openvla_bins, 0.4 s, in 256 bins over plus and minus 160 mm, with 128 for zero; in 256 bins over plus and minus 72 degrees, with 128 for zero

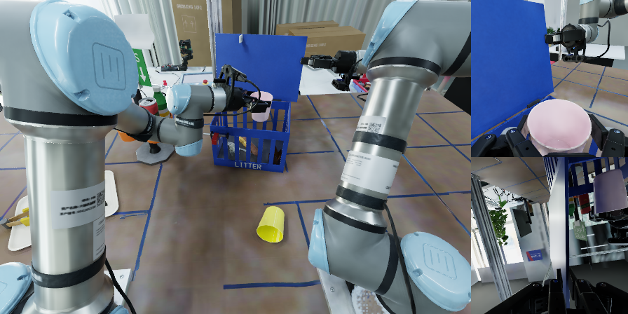R 237 -339 824, -100 -6 6, -9 52 -85, 13. L 90 -195 786, 80 -14 59, 56 55 -62, 75. Camera 651, -2 -73 -68

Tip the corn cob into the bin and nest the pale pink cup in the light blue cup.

128 128 128 128 128 128 39 107 123 112 124 137 140 107
